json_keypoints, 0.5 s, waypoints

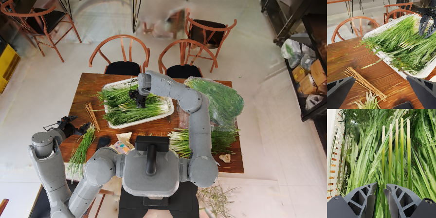R 433 136 148, -11 32 -94, 94 34 0, 17. L 259 416 252, 76 -28 -59, -37 -93 -3, 79. Camera -148 -41 1213, 47 1 -88, 6 -100 2
{"right": {"points": [446.5, 97.7, 261.1, 415.6, 129.7, 148.1, 450.0, 142.3, 148.3]}, "left": {"points": [167.8, 450.1, 322.3, 240.8, 370.2, 250.7, 277.1, 462.1, 253.5]}}

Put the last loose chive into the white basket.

{"right": {"points": [377.4, -90.9, 276.9, 355.3, -51.4, 164.1, 393.4, -48.2, 164.3]}}
